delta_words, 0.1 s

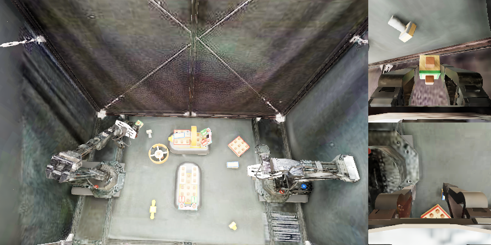R 359 1029 208, 0 100 0, -100 0 3, 45. L -284 1127 538, 45 71 55, -82 8 57, 31. Camera 1228, 0 90 44, 100 0 0

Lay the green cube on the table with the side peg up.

R right 0 open 1 L right 13 up 42 near 1 tipaway 1 cw 4 tipright 1 close 31
